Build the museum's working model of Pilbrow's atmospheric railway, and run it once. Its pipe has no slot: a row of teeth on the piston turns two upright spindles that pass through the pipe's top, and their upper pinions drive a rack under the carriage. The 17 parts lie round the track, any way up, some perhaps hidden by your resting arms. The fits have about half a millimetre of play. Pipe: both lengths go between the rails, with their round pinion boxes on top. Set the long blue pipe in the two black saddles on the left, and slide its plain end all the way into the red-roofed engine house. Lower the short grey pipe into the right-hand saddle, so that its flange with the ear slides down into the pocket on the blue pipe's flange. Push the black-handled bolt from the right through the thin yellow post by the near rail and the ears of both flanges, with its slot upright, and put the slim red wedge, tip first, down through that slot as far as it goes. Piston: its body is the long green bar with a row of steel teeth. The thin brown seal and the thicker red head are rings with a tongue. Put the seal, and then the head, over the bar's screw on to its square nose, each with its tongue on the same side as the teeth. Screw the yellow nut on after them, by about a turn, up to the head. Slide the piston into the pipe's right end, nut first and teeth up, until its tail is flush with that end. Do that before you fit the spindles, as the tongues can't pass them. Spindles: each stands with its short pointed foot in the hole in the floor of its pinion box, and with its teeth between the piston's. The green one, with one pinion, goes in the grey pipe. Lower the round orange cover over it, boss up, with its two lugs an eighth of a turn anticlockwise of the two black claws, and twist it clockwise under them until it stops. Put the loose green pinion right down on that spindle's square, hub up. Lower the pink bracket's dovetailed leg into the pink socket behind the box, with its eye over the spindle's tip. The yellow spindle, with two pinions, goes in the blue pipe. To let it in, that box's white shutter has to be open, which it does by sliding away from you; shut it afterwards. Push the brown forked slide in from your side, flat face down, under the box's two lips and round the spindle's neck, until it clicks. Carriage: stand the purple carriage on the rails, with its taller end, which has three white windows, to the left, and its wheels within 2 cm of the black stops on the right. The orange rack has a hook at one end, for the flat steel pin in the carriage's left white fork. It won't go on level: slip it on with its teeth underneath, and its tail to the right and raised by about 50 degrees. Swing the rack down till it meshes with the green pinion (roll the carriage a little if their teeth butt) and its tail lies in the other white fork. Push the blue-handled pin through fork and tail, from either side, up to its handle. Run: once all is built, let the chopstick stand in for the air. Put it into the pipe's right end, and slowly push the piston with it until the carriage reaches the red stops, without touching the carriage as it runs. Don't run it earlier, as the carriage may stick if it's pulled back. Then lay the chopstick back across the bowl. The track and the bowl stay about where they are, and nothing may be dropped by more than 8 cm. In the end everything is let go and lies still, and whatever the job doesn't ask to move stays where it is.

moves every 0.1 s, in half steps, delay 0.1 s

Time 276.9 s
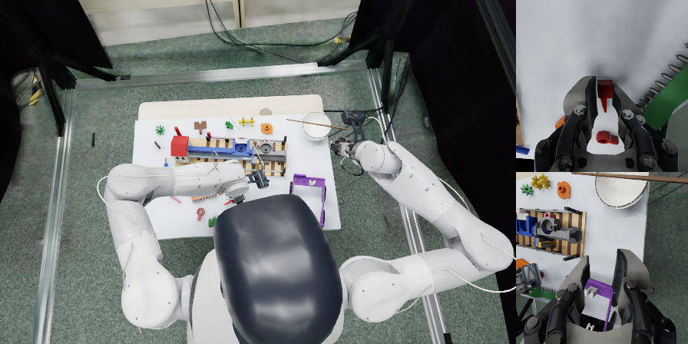C570 R570759369467578554593536505027e638702272 L486807333501600501536500407016e421703313

L500506497
hold
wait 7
L500500500500500500514
L500500500500500500512
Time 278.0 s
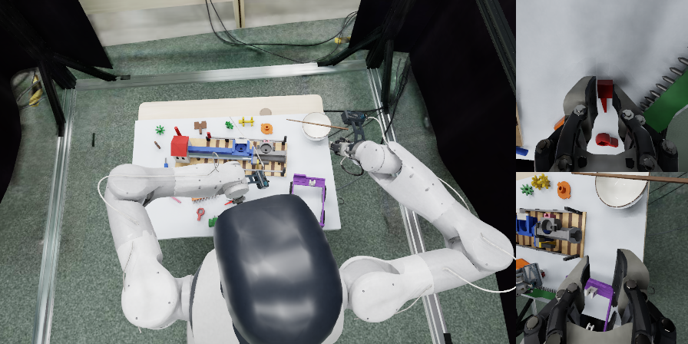C570 R570759369467578554593536505027e638702272 L486808333501600502536501407017e422704313

L500500500500500500509
hold
hold
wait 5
L500492500494500513511
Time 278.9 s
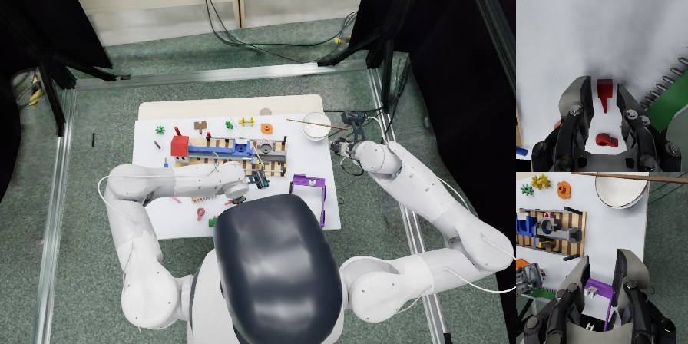C570 R570759369467578554593536505027e638702272 L486808333501600502536501407026e423704313

L501484501490500526511
L509476508490502529507
L508476509490502529500
L506476508490502529500
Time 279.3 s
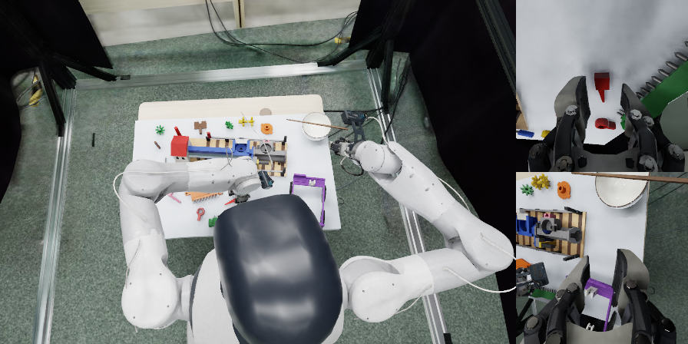C570 R570759369467578554593536505027e638702272 L486805332483598494535500407036e432703316

L506476508489500530500
L505486507495500517500e557480508
L505496507e526478504
L493496507
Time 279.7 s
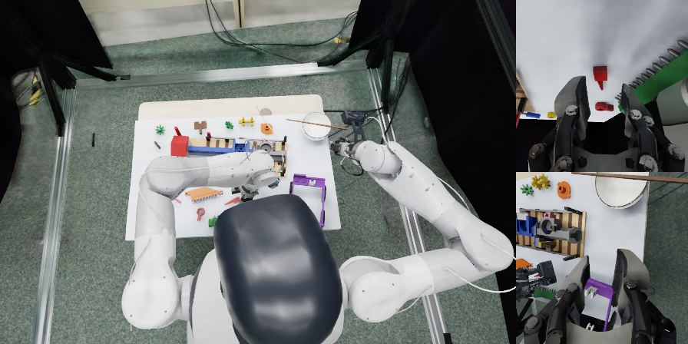C570 R570759369467578554593536505027e638702272 L488802333469594488535500406036e445702318

L497498503
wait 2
L499504501
L499510501500500503500
L499508501e524484503
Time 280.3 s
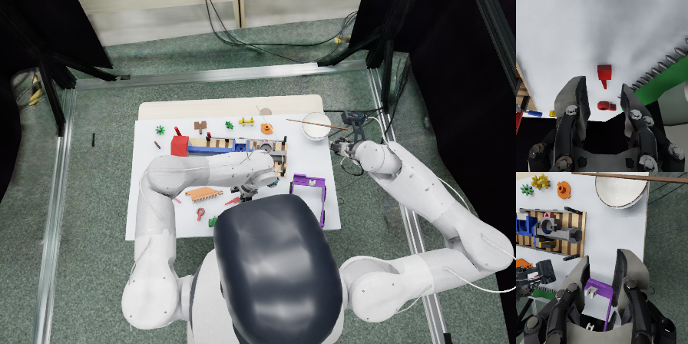C570 R570759369467578554593536505027e638702272 L487802334468594489535501406036e445700319

L497510497e524478503
L490508505
L493508502
L496510499
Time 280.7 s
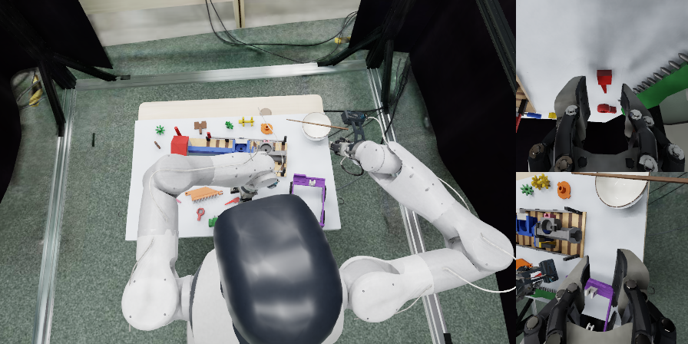C570 R570759369467578554593536505027e638702272 L486804333467594489535501406036e449698319

L496514499e516490500
L494512498e518486500
L492506503
L495506503
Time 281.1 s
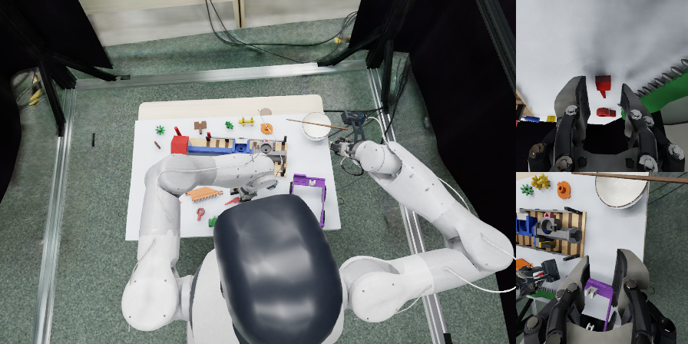C570 R570759369467578554593536505027e638702272 L486806333467594489535501406036e451697319

hold
hold
hold
hold
L500500497500500500464
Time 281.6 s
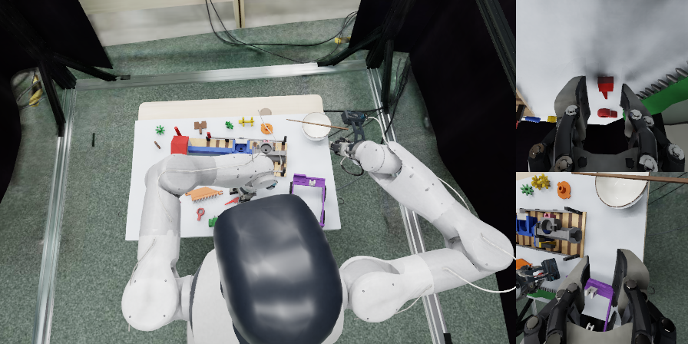C570 R570759369467578554593536505027e638702272 L485807333467594489535501406036e451697319

L500500500500500500464
L500500500500500500477
L500500500500500500485
L499500499500500500485
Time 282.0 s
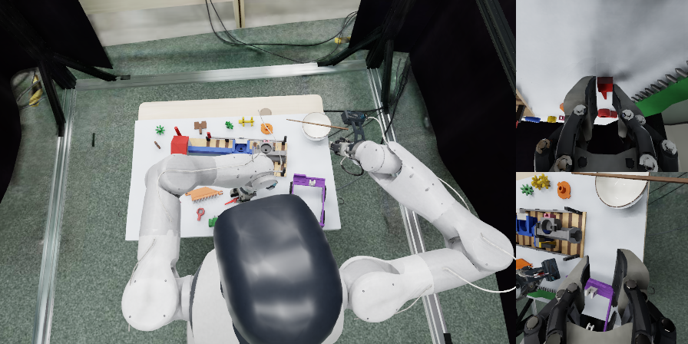C570 R570759369467578554593536505027e638701274 L485807333467594489535501406016e451697319

L499500499500500500485
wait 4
R473514497492496501500 L500482500
R446526495480492501500 L500466500
R437530495479488500500 L502456504
R439530497482488500500 L502462504510494498490
R436532494480488501500 L503468503520488499490e497452497
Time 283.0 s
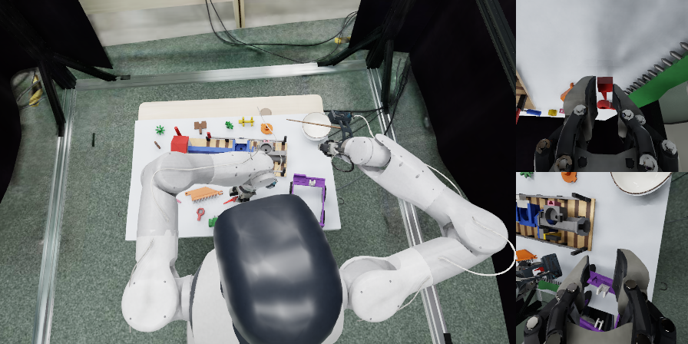C570 R560763368463583542592538506027e634697283 L485801333467594490536502407016e449693319

R437532495480488501500 L503470500523490499490e500452497
R437530495480490501500 L499470504523492499490
R436532494479488500500e456508562 L499470501521490497490
R437530495480488501500e454514558 L501470501522490496490
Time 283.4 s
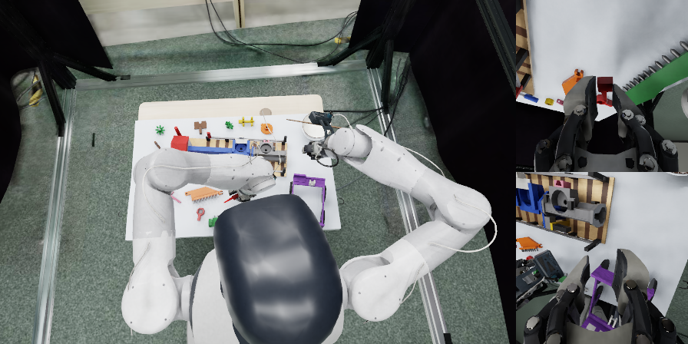C570 R547770366460588526591540508027e626695296 L485796333469595502544516412016e447685318

R436530497480490501500 L503470500521490495490
R433532494479488503500 L501470499521490495490
R435530495480488501500 L501470501521490495490
R439532497480490501500 L503472500521490495490
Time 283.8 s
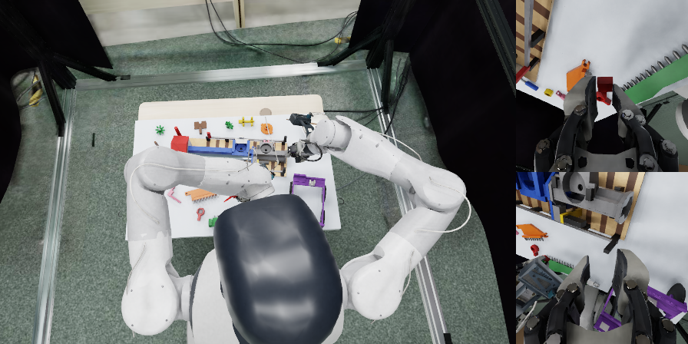C570 R534776365457590509590542509027e615697307 L485790334471595515552528420016e444680317

R435530495479490503500 L503470503522490493490
R437530495480490501500 L503472500521490492490
R463518499490494502500e464524522 L503466503525488490490
R489506501e493518505 L504460504529486488490
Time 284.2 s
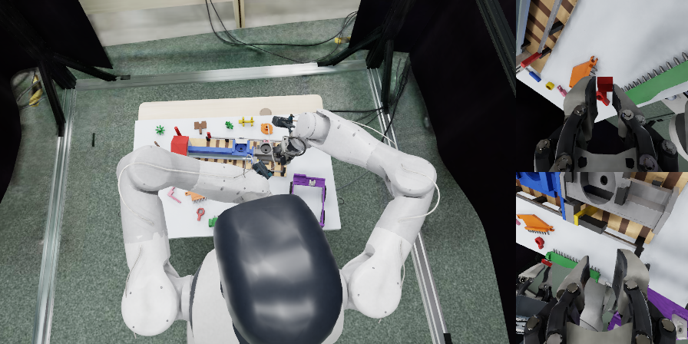C570 R522781364456590494589544510027e603699316 L485784334474592528561538430016e441676316

L507460507529486486490
L509462511530486484490
L504462525533488487490e595382453
L501458541539484486490e588402452
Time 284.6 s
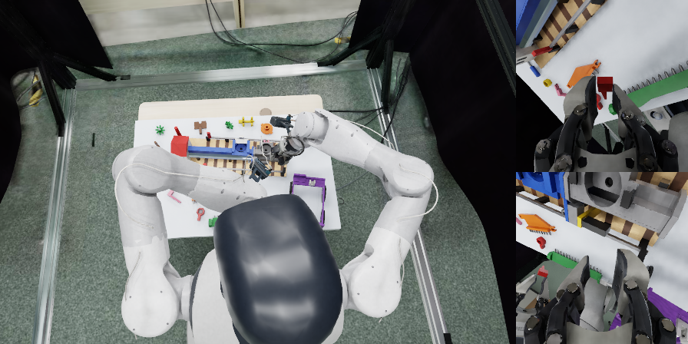C570 R521781364455589493589545510027e603701316 L488778335481589542572541445016e444667313

L502460549542484483490e563436462
L506466548539486481490e541468478
L509480541533488481490
L512488538529488480490
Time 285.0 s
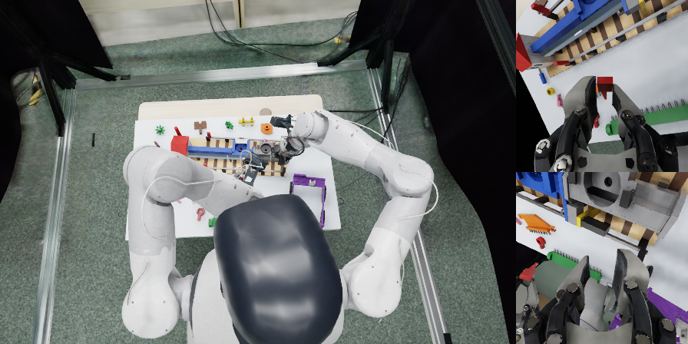C570 R521782364455589493589545510027e603701316 L489772344487577562583543465016e455656308

L512498532524490479490e502526515
L513500533526490477490e513524512
L513502536527490476490
L515504535525492474490
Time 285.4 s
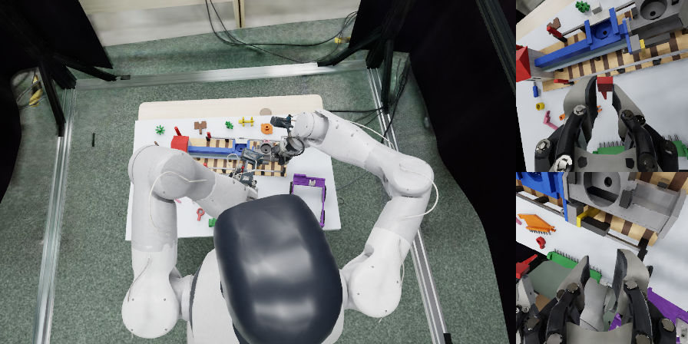C570 R521782364455589493589545510027e603701316 L492770352493564576592534480016e456661310

L513508533523492475490e526528510
L512508535523492475490e530528508
L514504539525494474490
L511510536522494472490
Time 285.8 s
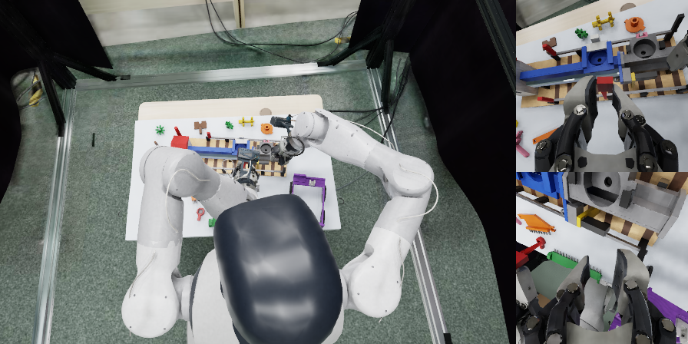C570 R521782364455589493589545510027e603701316 L496770360500549587598517490016e459668313

L510516531518496476490
L507518525514498481490
L507516519512498484490
L502518510507498493490
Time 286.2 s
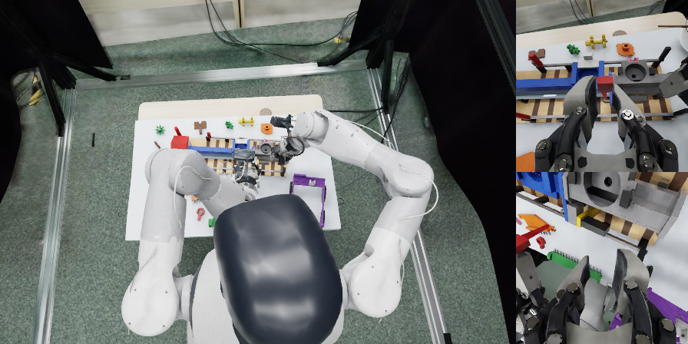C570 R521782364455589493589545510027e603701316 L498772366506537593600502493016e459677316

L502520504
L501518501
L501516501
L503516500
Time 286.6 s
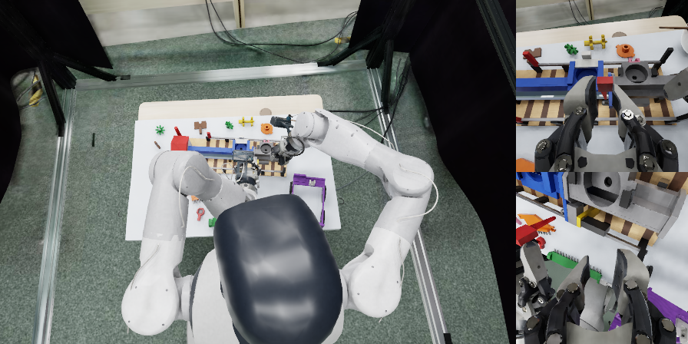C570 R521782364455589493589545510027e603701316 L498775367506535594600500494016e459682317

L501514501e492518503
L501508501e489512503
hold
hold
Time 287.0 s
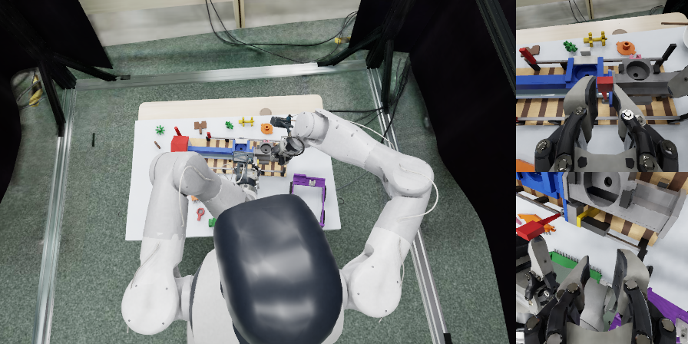C570 R521782364455589493589545510027e603701316 L498777367506535594600500494016e459685317

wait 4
L501502499499502499490
L503504497
L500504497
L499504499
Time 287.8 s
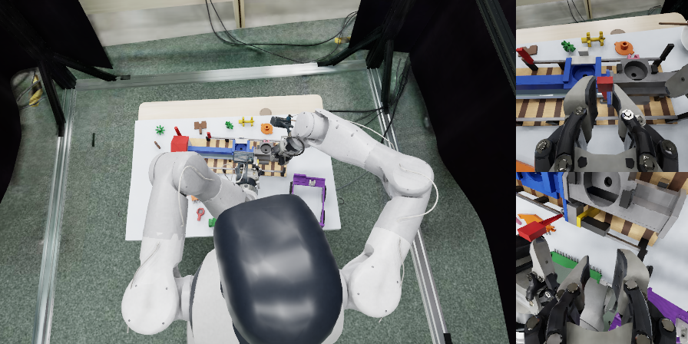C570 R521782364455589493589545510027e603701316 L498778367507535593600499493016e458685318

hold
hold
L499502499
L497502497501500499490
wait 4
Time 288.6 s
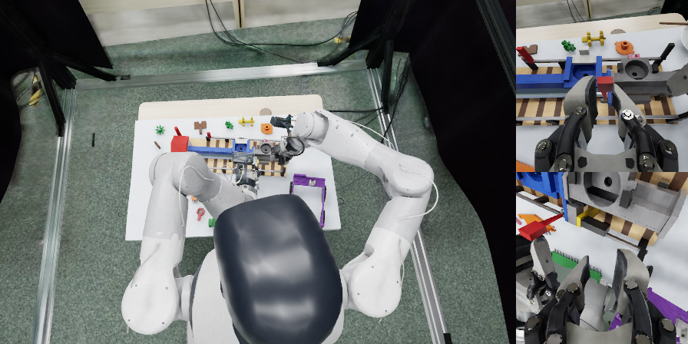C570 R521782364455589493589545510027e603701316 L498778366507534594600499493016e458686318

L501504499
L501504499499502501490
L501504499
L500504500
L501508501
